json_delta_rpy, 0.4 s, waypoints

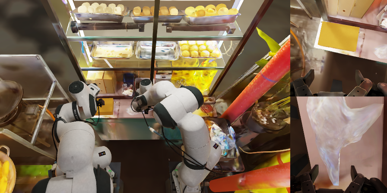R 480 -38 25, -1 -5 -100, 99 -13 -1, 73. L 369 318 262, 25 5 -97, 19 -98 0, 89. Camera -162 -3 1203, 54 -1 -84, -1 -100 1

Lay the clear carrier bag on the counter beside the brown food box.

{"right": {"position": {"x": -12.0, "y": -8.7, "z": 93.0}, "rotation": {"roll": -0.2, "pitch": 0.1, "yaw": 0.0}, "grip": 0.81}, "left": {"position": {"x": 0.0, "y": -0.1, "z": -0.1}, "rotation": {"roll": -0.1, "pitch": -0.1, "yaw": 0.0}}}
